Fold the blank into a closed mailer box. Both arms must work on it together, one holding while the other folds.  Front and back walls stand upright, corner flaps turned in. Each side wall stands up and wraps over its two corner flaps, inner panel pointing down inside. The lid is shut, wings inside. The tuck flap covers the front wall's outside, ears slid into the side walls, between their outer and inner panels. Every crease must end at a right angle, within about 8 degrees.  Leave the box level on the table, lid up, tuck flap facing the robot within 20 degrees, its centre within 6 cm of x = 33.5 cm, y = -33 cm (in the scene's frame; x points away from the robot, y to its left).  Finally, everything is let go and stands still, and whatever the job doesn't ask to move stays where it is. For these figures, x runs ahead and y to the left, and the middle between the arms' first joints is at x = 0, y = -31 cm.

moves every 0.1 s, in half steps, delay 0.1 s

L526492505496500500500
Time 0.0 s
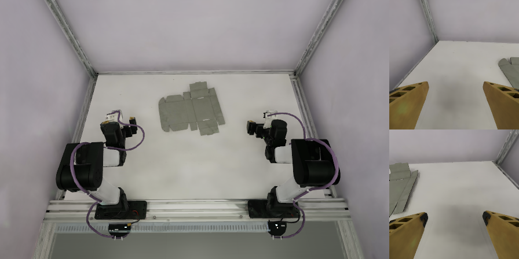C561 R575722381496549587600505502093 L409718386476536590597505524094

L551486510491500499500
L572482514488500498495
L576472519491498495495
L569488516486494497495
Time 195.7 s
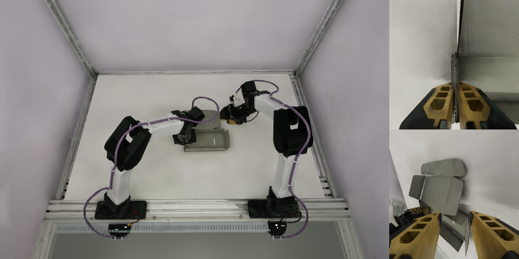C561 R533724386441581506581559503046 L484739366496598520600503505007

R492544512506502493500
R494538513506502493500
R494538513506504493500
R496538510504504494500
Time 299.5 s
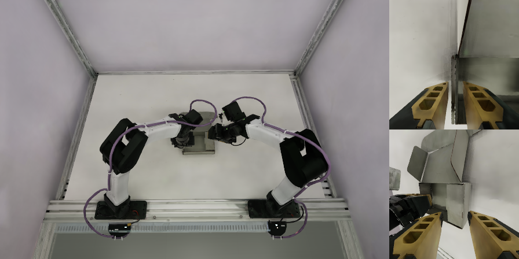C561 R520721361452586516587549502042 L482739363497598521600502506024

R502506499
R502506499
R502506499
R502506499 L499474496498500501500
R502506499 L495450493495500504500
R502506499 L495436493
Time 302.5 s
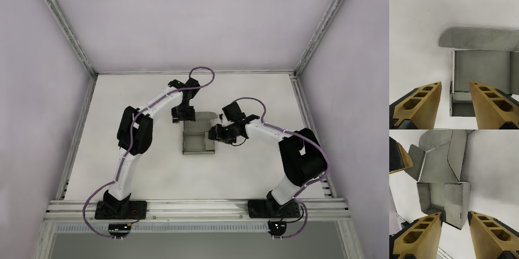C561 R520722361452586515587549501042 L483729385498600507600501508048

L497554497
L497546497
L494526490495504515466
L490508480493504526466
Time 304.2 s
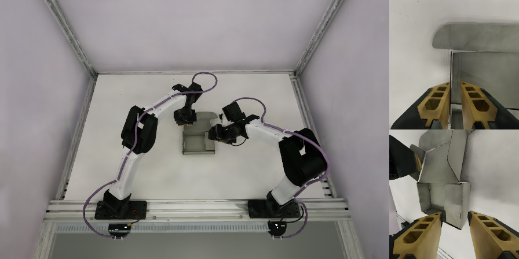C561 R520722361452586515587549501042 L484735385495600506600505506015

L489500494
L491500493
L491500493
L491500493
L489500494
L489500494
L491500493
L491500493
L491500493
L491500495
L491500495
L491500495
L491500495
L493500494
L494500496
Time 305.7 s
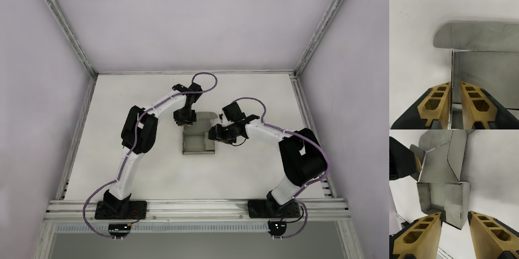C561 R520722361452586515587549501042 L484735385494600505600506506015

L495498498
L497496497
L497496497
L497496497
L497496499
L497496499
L497496499
L498496501
L500496500
L500494500
L500494500
L498494501500500500485
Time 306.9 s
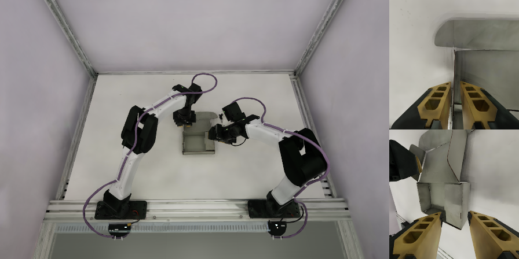C561 R520722361452586515587549501042 L483736384493600504600507506015

L498494501500500500485
L500494500
L503494501
L503494501
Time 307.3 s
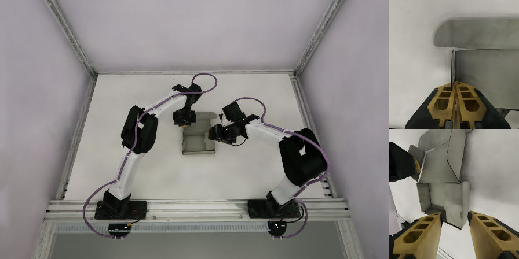C561 R520722361452586515587549501042 L483736384493600504600507506001

L501494502
L501494502
L501494502
L501494502
L501494502
L501494502
L503494501
L503494501
L503494501
L501494502
L501494502
L501496502
L501496502
L501496502
R500522494496498489500 L503496501
R497546488491496478500 L503496501
R498542490493498477500 L501496502
R498528494497498475500 L501496502
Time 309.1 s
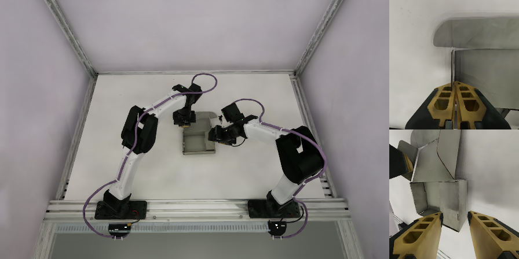C561 R521727360455589512589545499042 L483736384492600504600507506001

R494506502503498475500 L501496502
R494504507504500473500 L501496502
R497512503503500471500 L501496502
R502516499503500464500 L503496501
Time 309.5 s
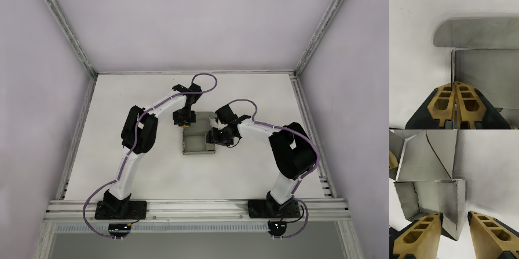C561 R519730360463592512593537502042 L483736384492600504600507506001

R504516499502502461500 L503496501
R504512500503502458500 L503496501
R506512500505504457500 L501496502
R510512498504504455495 L501496502
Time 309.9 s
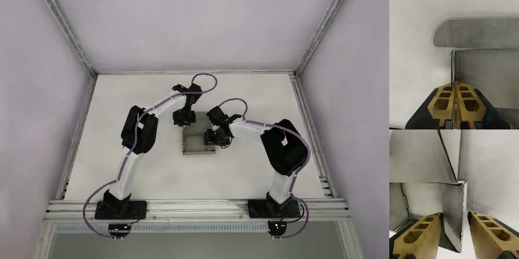C561 R517733361477596513597523504042 L483736384492600504600507506001

R511514496503504454495 L501496504
R514500499503504464491 L501496502
R520486501505506474493 L501496502
R522482500504506483490 L503496503
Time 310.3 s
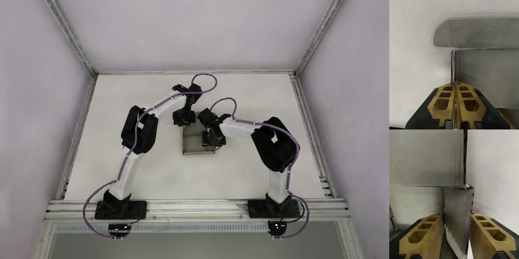C561 R516735361492599515600507505033 L482736384492600504600508506001

R517482500503504486493 L503496503
R515482500504502488491 L504496505
R515482500502502488494 L503496503
R515482500502502488491 L504496505
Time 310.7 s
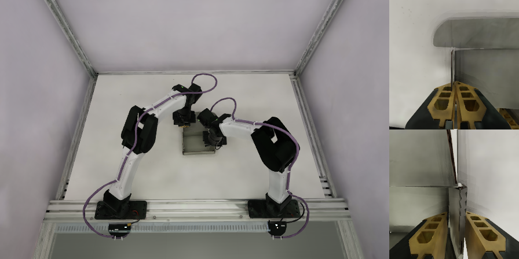C561 R518735361495599515600504504022 L482736384492600504600508506001

R517482500502502488494 L504496505
R513482499502502488500 L504496505
R509482501503502490500 L504496505
R507480501503502492500 L506496504
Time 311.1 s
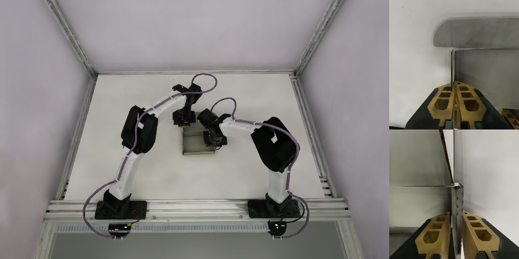C561 R518735361497599515600503504015 L482736383492600503599508506001

R507480501503502492500 L504496505
R507482501503502492500 L504496505
R507482501503502492500 L504496505
R507480501503502492500 L504496505
R507482501503502492500 L504496505
R508480503503502492500 L504496505
R507480501503502492500 L504496505
R507480501503502492500 L504496505
R507482501503502492500 L504496505
R508482503503502492500 L503498503
R507480501503502492500 L503498503
R507480501503502492500
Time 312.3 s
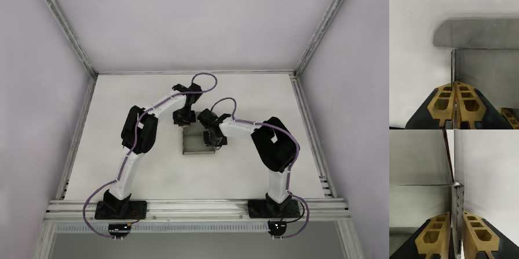C561 R518735361497599515600502504015 L482735384492600504600508506001

R507482501503502492500
R507480501503502492500
R508480503503502492500
R509482501503502492500
R507482501503502492500
R507482501503502492500
R508480503503502492500
R510482503503502492500
R507482501503502492500
R507482501503502492500
R507480501503502492500
R508482503503502492500
R507482501503502492500
R507480501503502492500
R507480501503502492500
R507480501503502492500
R507482501503502492500
R509480501503502492500
R507482501503502492500
R504484500502502495500
R504484500
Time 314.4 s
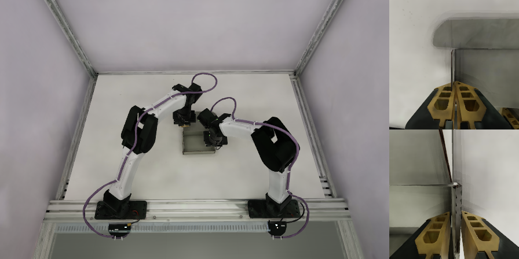C561 R519735361498599516600501504015 L483735384492600504600507506001

R503484501
R503484501
R503484501
R503484501
R503484501
R502486499
R502488499
